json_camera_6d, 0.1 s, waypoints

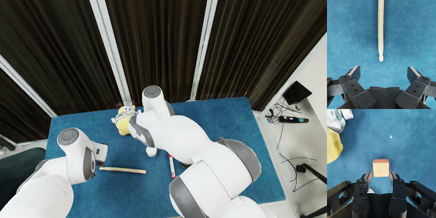R -40 94 1107, 1 49 87, 98 -19 10, 36. L -307 249 982, 1 49 87, -8 87 -49, 85. Camera 1110, -1 -49 -87
{"right": {"position": [-0.040, 0.094, 1.107], "rotation": [-0.214, -0.851, 0.480, 0.977, -0.191, 0.096], "gripper": 0.036}, "left": {"position": [-0.307, 0.249, 0.982], "rotation": [0.997, 0.064, -0.043, -0.077, 0.869, -0.488], "gripper": 0.085}}

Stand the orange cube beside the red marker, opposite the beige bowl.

{"right": {"position": [-0.040, 0.099, 1.116], "rotation": [-0.203, -0.848, 0.489, 0.979, -0.185, 0.086], "gripper": 0.068}, "left": {"position": [-0.307, 0.249, 0.981], "rotation": [0.997, 0.062, -0.045, -0.076, 0.870, -0.487], "gripper": 0.085}}
